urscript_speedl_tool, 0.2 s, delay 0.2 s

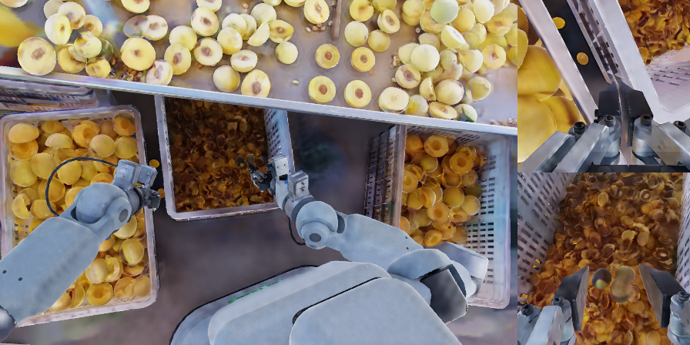R 180 1195 239, -37 70 61, 91 15 39, 45. L -83 1168 141, 26 94 21, 93 -19 -30, 4. Camera 1455, 15 97 17, 99 -16 0

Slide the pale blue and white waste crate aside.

speedl(in_tool([0.046, 0.052, -0.133, 0.46, -0.06, -0.12]), a=5) # right
rq_move(124) # right
speedl(in_tool([-0.010, 0.009, 0.019, 0.00, -0.01, -0.04]), a=5) # left
rq_move(247) # left
